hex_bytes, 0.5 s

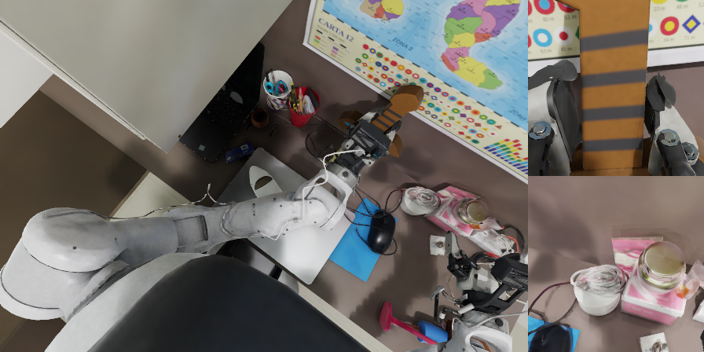R 455 599 -15, 33 26 91, 94 -2 -34, 120. L 270 576 251, 62 -16 77, 79 6 -62, 41. Camera 856, 0 98 20, 100 0 0

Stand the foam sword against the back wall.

8008008008008008000007D9807830800800800FFF
